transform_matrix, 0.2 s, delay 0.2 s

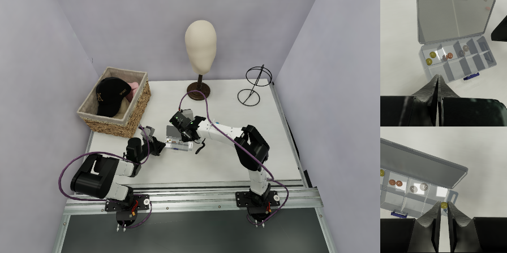R 306 14 60, 50 6 -86, 15 -99 2, 10. L 284 145 40, 72 -61 -32, -50 -78 37, 0. Camera -170 16 945, 53 -1 -85, -3 -100 0
right matrix: 0.851 0.147 0.504 0.306 0.135 -0.989 0.061 0.014 0.507 0.016 -0.862 0.060; gripper: 0.010
left matrix: 0.478 -0.496 0.725 0.284 0.114 -0.783 -0.611 0.145 0.871 0.374 -0.318 0.040; gripper: 0.000

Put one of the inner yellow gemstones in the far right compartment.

right matrix: 0.830 0.173 0.530 0.312 0.143 -0.985 0.098 0.022 0.539 -0.006 -0.842 0.068; gripper: 0.000
left matrix: 0.529 -0.465 0.710 0.277 0.103 -0.795 -0.597 0.149 0.843 0.389 -0.373 0.025
